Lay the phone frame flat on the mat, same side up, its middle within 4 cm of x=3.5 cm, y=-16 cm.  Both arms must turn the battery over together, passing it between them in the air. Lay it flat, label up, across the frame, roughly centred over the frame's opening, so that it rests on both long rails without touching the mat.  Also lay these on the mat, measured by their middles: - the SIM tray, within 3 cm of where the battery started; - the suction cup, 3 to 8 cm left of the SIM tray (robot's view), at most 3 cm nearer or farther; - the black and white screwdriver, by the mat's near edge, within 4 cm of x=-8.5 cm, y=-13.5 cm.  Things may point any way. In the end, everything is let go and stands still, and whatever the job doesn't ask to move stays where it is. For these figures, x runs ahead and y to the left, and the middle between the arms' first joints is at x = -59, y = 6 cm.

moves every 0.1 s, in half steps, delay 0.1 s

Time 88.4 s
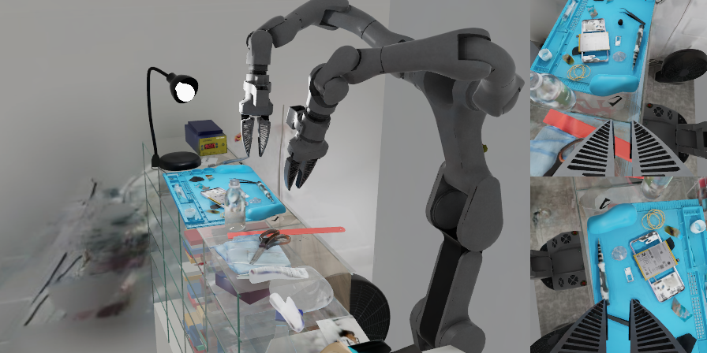C520 R495658732493598482402490483031e556567808 L524658667477590538586501550023e617550618

hold
hold
hold
hold
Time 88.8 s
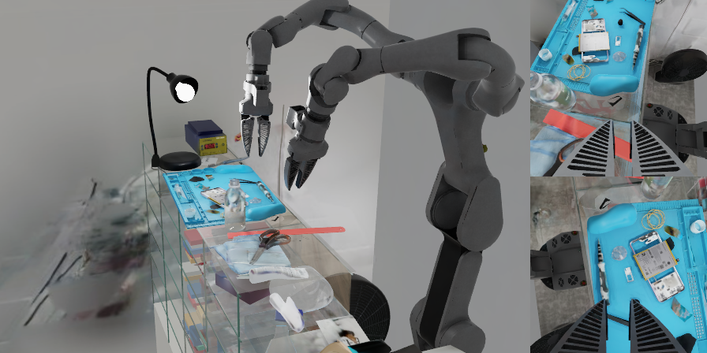C520 R495658732493598482402490483031e556567808 L524658667477590538586501550023e617550618

hold
hold
hold
hold
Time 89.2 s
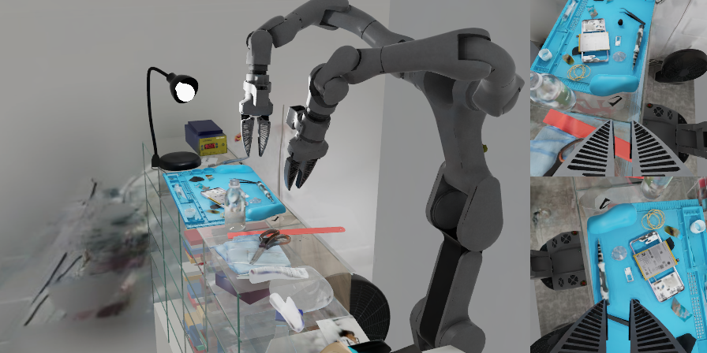C520 R495658732493598482402490483031e556567808 L524658667477590538586501550023e617550618

done
